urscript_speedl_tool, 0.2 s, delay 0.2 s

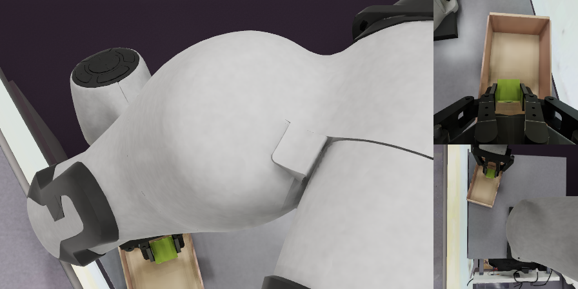R -74 904 137, 11 91 -40, -95 -3 -32, 29. Camera 960, 0 96 29, 100 0 0

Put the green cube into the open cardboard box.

speedl(in_tool([-0.001, -0.002, 0.000, 0.00, 0.00, 0.00]), a=5)
rq_move(254)
